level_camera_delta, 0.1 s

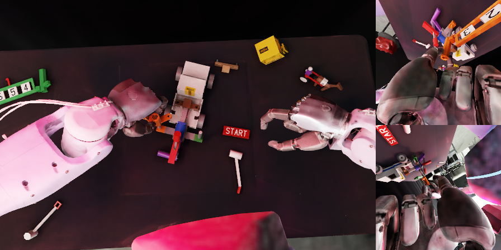R 186 738 132, -69 69 -19, 40 15 -90, 30, tips -52 -69 199, -48 -107 199, -28 -75 101, -8 -76 93, 11 -84 84. L -78 759 176, 16 99 -3, 35 -3 93, 18, tips -46 82 193, -45 109 192, -28 79 97, -7 80 91, 12 87 82. Camera 946, 0 98 20, 100 0 0

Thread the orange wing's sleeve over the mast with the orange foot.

R500500500500500500502t500499500i500501500 L500504501500500500482t500500500i500500500m500500500r500500500
